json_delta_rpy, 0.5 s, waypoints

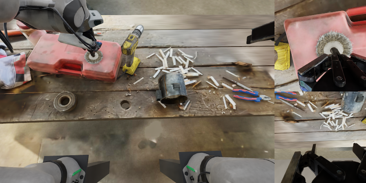R 350 -365 417, 51 -2 -86, 2 100 -1, 88. L 562 211 121, -2 2 -100, 29 96 1, 3. Camera 73 -3 698, 41 -3 -91, -3 -100 2

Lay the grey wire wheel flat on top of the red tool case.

{"right": {"position": {"x": 0.0, "y": 0.0, "z": 0.1}}, "left": {"position": {"x": 6.1, "y": -11.0, "z": -2.3}, "rotation": {"roll": -0.8, "pitch": -1.0, "yaw": -1.5}, "grip": 0.00}}
